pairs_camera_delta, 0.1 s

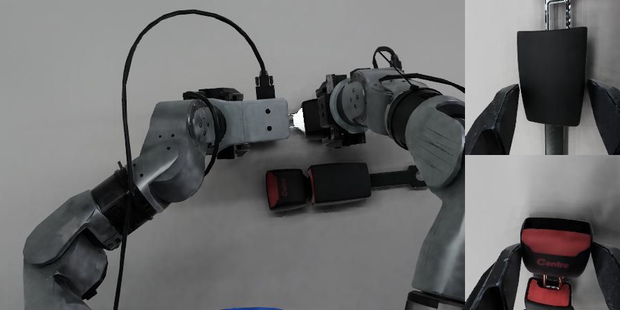R 120 -48 972, -20 8 98, 10 99 -6, 52. L 10 -42 961, 37 -7 93, 8 100 4, 51. Camera 964, 0 -20 -98

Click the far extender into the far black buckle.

R: position x=-11 y=-1 z=-2 rotation rx=+0.2 ry=-0.5 rz=+0.7 grip=-17 | L: position x=+0 y=+0 z=+0 rotation rx=+0.0 ry=+0.1 rz=+0.1 grip=-18
